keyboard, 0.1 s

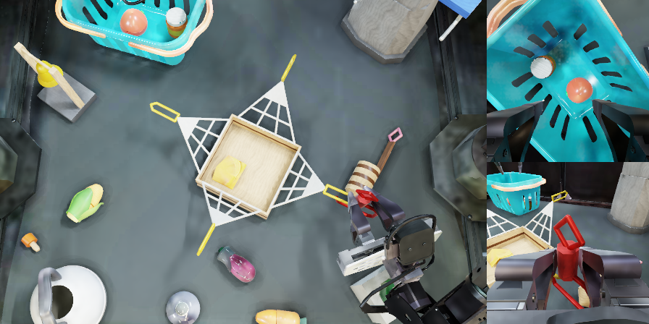R 187 710 155, -32 23 92, 94 1 33, 18. L -191 696 548, 8 99 -12, -83 0 -56, 56. Camera 848, 0 96 29, 100 0 0

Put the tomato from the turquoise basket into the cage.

R> x18 L> a3 k1 e4 j1
